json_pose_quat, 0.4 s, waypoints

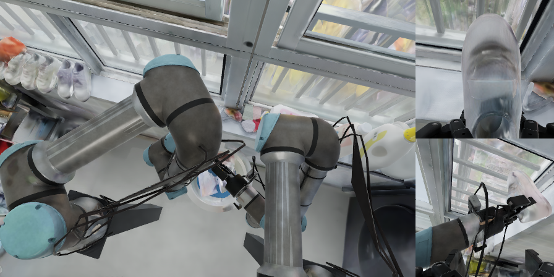R 320 37 220, 53 84 -14, 19 -27 -94, 88. L 510 155 93, 61 -3 -79, 8 -99 10, 60. Camera 155 3 1097, 26 7 -96, 27 -96 0
{"right": {"position": [0.320, 0.037, 0.220], "rotation": [0.596, -0.748, 0.093, -0.278], "gripper": 0.088}, "left": {"position": [0.510, 0.155, 0.093], "rotation": [0.035, 0.944, 0.056, 0.323], "gripper": 0.060}}

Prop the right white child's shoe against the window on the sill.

{"right": {"gripper": 0.087}, "left": {"position": [0.509, 0.166, 0.088], "rotation": [0.006, 0.940, -0.005, 0.342], "gripper": 0.020}}
